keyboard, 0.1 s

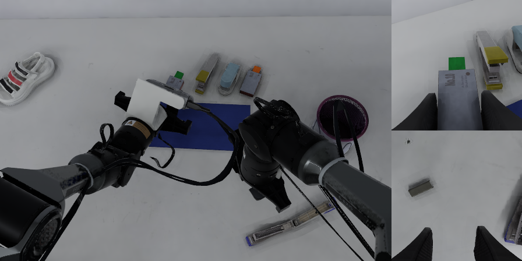R 97 790 286, 1 100 2, 51 1 -86, 29. L -51 815 473, 37 42 83, 91 2 -42, 31. Camera 868, 0 90 44, 100 0 0

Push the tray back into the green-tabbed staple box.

L> d7 r2 w13 x6
